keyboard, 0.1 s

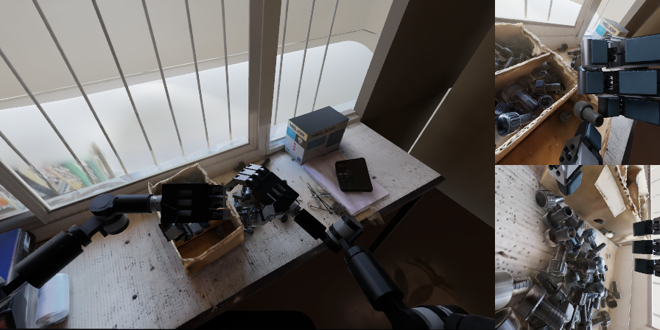R 0 698 483, -33 94 8, 20 15 -97, 114, tips -113 -41 144, -160 -172 131, -135 -193 130, -109 -213 121. L -107 626 396, 6 88 48, 78 -34 53, 0, tips -112 75 122, -96 95 110, -55 89 107, -33 107 96. Base. Camera 779, 0 70 71, 100 0 0

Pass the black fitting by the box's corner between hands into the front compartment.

R> a1 f1
